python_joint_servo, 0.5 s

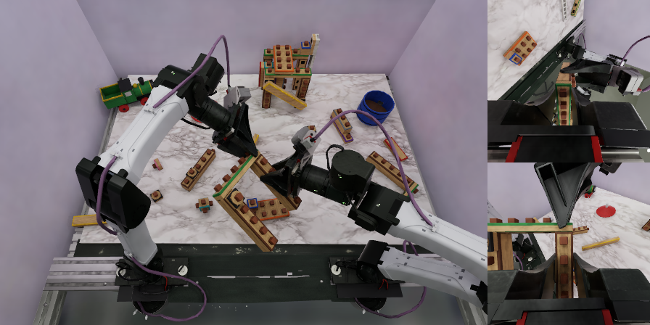R joints 52 52 41 1 -8 12, 191 -16 253, 49 85 -20, 81 -53 -24, 31. L joints -28 103 107 -78 53 -21, 233 30 282, -22 -79 -58, -12 -56 82, 31. Camera -107 49 848, 48 -1 -88, -1 -100 0
right.servo_j([0.904, 0.916, 0.710, 0.023, -0.134, 0.210])
right.gripper.move(0.031)
left.servo_j([-0.482, 1.796, 1.871, -1.369, 0.920, -0.369])
left.gripper.move(0.031)

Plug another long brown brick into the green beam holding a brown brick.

right.servo_j([0.908, 0.916, 0.703, -0.015, -0.131, 0.208])
right.gripper.move(0.000)
left.servo_j([-0.479, 1.799, 1.880, -1.376, 0.926, -0.362])
left.gripper.move(0.050)
